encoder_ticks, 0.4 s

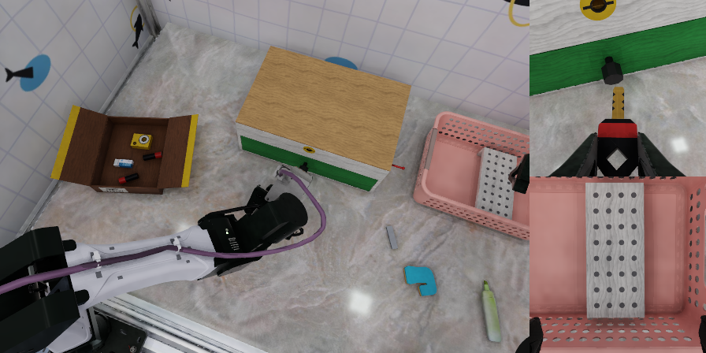R joints -9 134 136 -69 -3 -10, 536 -392 168, 40 -2 -92, 1 -100 2, 90. L joints -45 103 57 3 -26 -19, 379 39 100, 78 -13 -61, -21 -98 -6, 23. Camera 144 0 753, 36 14 -92, 35 -94 0
1946,3572,3600,1264,2014,1932,90,1534,3223,2699,2078,1747,1829,23

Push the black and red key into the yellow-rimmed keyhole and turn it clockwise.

1946,3572,3600,1264,2014,1932,90,1518,3273,2781,2082,1623,1742,12
